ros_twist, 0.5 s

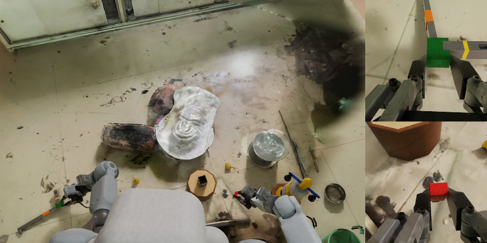R 327 -289 82, 33 52 -79, 84 -54 0, 20. L 252 523 33, -39 74 -55, 89 46 -1, 27. Camera -7 -37 1476, 45 1 -89, 5 -100 2

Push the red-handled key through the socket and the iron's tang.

right_twist: {linear: {x: -0.023, y: 0.053, z: 0.101}, angular: {x: -0.09, y: -0.83, z: 0.37}}
right_gripper: {position: 0.000}
left_twist: {linear: {x: 0.097, y: 0.004, z: 0.167}, angular: {x: 0.15, y: 0.01, z: -0.37}}
left_gripper: {position: 0.000}
